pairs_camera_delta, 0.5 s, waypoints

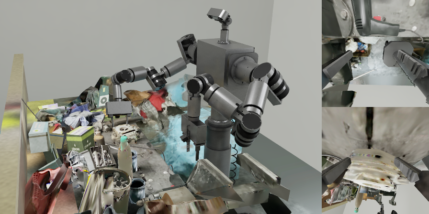R -236 118 2014, 11 98 -17, 91 -3 40, 78. L 131 192 1436, 0 94 33, -36 -31 88, 78. Camera 853, 0 -94 -34

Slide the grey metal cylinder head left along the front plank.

R: position x=+15 y=+10 z=-28 rotation rx=+0.1 ry=-0.4 rz=-0.4 grip=-1 | L: position x=+0 y=+0 z=+0 rotation rx=+0.1 ry=-0.1 rz=+0.0
